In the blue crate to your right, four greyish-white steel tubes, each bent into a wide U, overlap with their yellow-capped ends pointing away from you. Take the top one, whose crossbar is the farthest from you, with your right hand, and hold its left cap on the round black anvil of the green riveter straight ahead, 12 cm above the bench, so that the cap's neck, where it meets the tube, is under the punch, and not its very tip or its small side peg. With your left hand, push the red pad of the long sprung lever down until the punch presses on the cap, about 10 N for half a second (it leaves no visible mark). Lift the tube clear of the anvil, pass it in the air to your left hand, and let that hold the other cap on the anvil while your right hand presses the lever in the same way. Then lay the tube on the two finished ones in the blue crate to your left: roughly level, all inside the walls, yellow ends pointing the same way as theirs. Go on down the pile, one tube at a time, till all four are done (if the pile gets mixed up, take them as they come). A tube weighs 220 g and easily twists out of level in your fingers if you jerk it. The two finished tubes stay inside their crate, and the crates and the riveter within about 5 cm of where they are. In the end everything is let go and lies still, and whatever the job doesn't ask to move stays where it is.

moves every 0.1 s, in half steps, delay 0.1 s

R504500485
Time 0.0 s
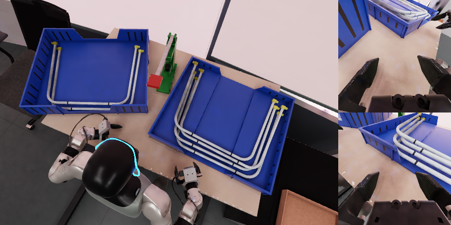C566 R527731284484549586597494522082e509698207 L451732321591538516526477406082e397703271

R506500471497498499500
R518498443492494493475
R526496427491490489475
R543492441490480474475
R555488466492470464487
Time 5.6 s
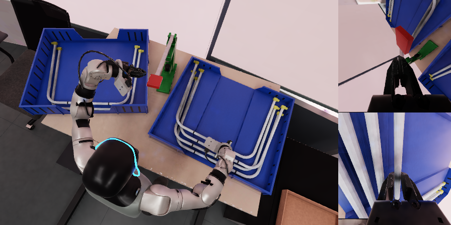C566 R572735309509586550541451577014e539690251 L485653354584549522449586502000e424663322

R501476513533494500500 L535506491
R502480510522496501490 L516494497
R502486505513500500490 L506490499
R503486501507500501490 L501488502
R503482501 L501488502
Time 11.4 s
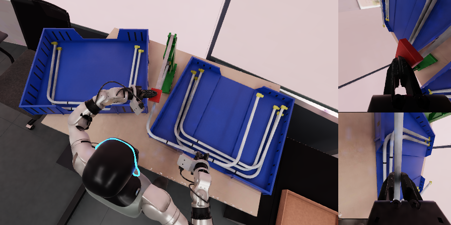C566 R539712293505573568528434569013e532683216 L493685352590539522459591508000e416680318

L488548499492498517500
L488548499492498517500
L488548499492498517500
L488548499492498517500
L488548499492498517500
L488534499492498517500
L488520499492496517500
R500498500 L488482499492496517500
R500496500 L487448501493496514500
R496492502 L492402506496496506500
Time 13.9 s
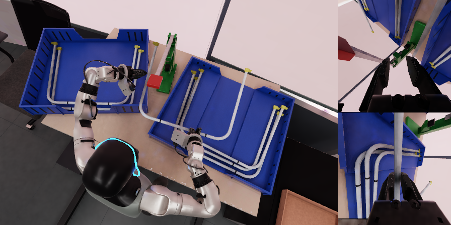C566 R532708321500569572523430568013e541683246 L479680372574557535434571523033e425668322

R481496583500520496490 L479532516490464502500
R475494590500522496490 L477510506486460498500
R474490598502524495490 L479498497482458495500
R476488601501526493490 L478496495481458493500
R482486592503524492490 L476498496481456493500
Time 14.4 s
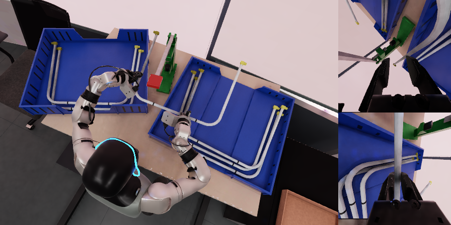C566 R521708341506571570529431567013e535686270 L473688375559564548429570495033e421675321

R489484582504522494490 L474498496482456495500
R499482564506518495490 L474500496483460497500
R503478554506516495490 L477502497485466496500
R508476532508510494490 L484502499490478498500
R506474519508506494490 L490500498495486498500
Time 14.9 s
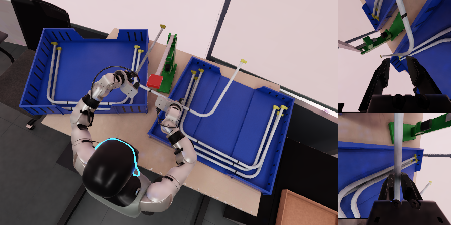C566 R516709355514573567535433565013e523684284 L468688375546570555436569466033e419678320

R508474512509502496490 L497502497497494499500
R508474512509502496490
R504472514509502496490
R506472513509502496490
R505478511509502496490
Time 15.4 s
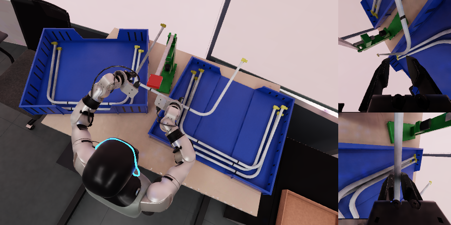C566 R517708356516572567535432564013e522683285 L467688375544570556438569462033e419678320

R501486506
R500490504
R498494501
hold
hold
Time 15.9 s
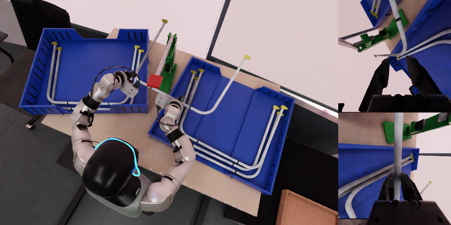C566 R517706357517570570534429562013e522682285 L467688375544570556438569462033e419678320

hold
hold
L509510505499496498500
L518520510496494495500
L532538512491484489500
L538552511486476484500
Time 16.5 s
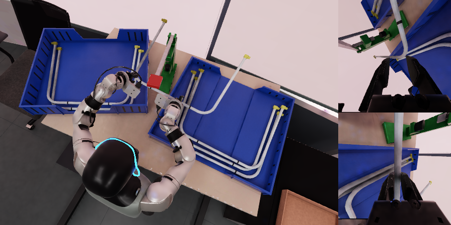C566 R517706357517570570534429562013e522682285 L470691375545570555441570459033e421680320

L537548499486470478500
L525540488486468478500
L525534493489474481500
L530534504492480486500
L536538517498490495500
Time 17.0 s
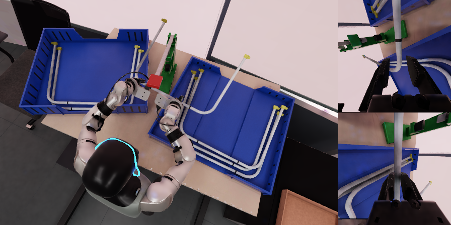C566 R517706357517569570534429562013e522682285 L478701374545570555461571441033e428687320

L539540522
L541530519
L540524510
L528512505
L517504503
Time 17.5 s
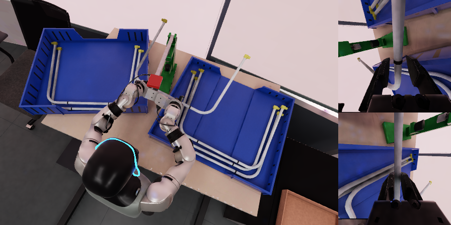C566 R517706357517569570534429562013e522682285 L487709376544571555465570438033e436689320

L510498502503500501467
L507496501503502501467
L505494502503502501481
L504496500503502501489
L504496498503502501489
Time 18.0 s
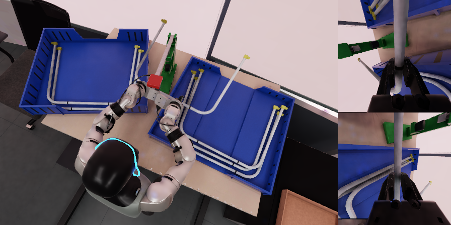C566 R517706357517570570534430562013e522682285 L488710377544570556466570438012e437689320

L504496498503502501489
L504496498
L504496498
R500500500500500500517 L504496498
R500500500500500500517 L504498498
